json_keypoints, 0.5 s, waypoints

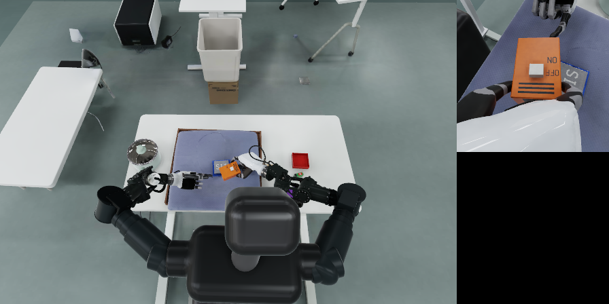R 406 33 205, -22 56 -80, 89 46 8, 55, tips 9 145 168, 8 214 171, -6 152 121, -27 157 118, -48 161 114. L 377 156 189, 12 -96 26, 50 -17 -85, 58, tips 38 116 191, 41 187 195, 43 128 145, 61 132 143, 79 133 137. Camera -109 29 1241, 50 3 -86, 4 -100 -1
{"right": {"points": [432.2, -34.7, 300.9, 372.8, 15.3, 202.0, 439.5, 49.7, 208.0], "thumb": [9.1, 145.3, 168.1], "index": [8.0, 213.9, 171.2], "middle": [-5.7, 151.5, 121.2], "ring": [-27.3, 157.1, 117.9], "little": [-48.2, 160.9, 114.0]}, "left": {"points": [362.5, 270.9, 157.2, 396.9, 149.4, 155.4, 357.5, 162.6, 221.9], "thumb": [38.1, 116.5, 190.7], "index": [41.2, 186.9, 195.1], "middle": [42.9, 128.4, 145.4], "ring": [61.5, 132.3, 142.6], "little": [78.6, 133.3, 136.9]}}

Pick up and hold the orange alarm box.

{"right": {"points": [432.6, -34.8, 301.7, 393.2, 25.6, 204.6, 420.1, 39.5, 207.1], "thumb": [9.1, 144.8, 168.3], "index": [7.9, 213.8, 171.3]}, "left": {"points": [340.9, 222.2, 142.1, 393.9, 106.6, 143.1, 368.8, 126.6, 221.3], "thumb": [38.1, 116.7, 190.7], "index": [41.2, 186.6, 195.1]}}
